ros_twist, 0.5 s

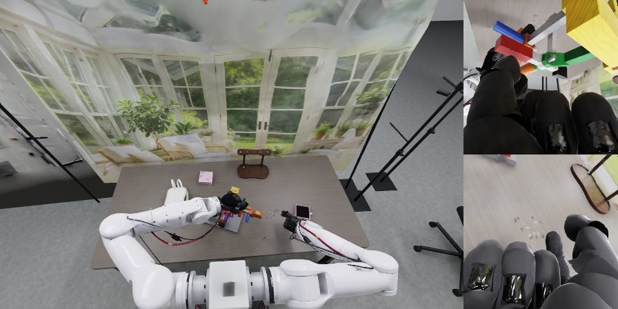R 407 -325 112, 88 47 -3, 1 4 100, 17, tips -14 -138 204, -3 -155 195, -10 -118 108, 4 -116 106, 15 -113 97. L 348 -73 291, -33 -48 -81, 72 -68 11, 0, tips 2 152 191, 2 143 171, -8 128 111, 4 125 96, 20 119 86. Camera -103 -8 1268, 65 -3 -76, -5 -100 -1

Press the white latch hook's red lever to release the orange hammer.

right_twist: {linear: {x: 0.000, y: 0.000, z: 0.000}, angular: {x: 0.00, y: 0.00, z: 0.00}}
right_gripper: {position: 0.019}
right_thumb: {thumb_x: 0.000, thumb_y: 0.000, thumb_z: 0.000}
right_index: {index_x: 0.000, index_y: 0.000, index_z: 0.000}
right_middle: {middle_x: 0.000, middle_y: 0.000, middle_z: 0.000}
right_ring: {ring_x: 0.000, ring_y: 0.000, ring_z: 0.000}
right_little: {little_x: 0.000, little_y: 0.000, little_z: 0.000}
left_twist: {linear: {x: -0.003, y: -0.007, z: -0.014}, angular: {x: 0.00, y: 0.00, z: 0.00}}
left_gripper: {position: 0.000}
left_thumb: {thumb_x: 0.000, thumb_y: 0.000, thumb_z: 0.000}
left_index: {index_x: 0.000, index_y: 0.000, index_z: 0.000}
left_middle: {middle_x: 0.000, middle_y: 0.000, middle_z: 0.000}
left_ring: {ring_x: 0.000, ring_y: 0.000, ring_z: 0.000}
left_little: {little_x: 0.000, little_y: 0.000, little_z: 0.000}
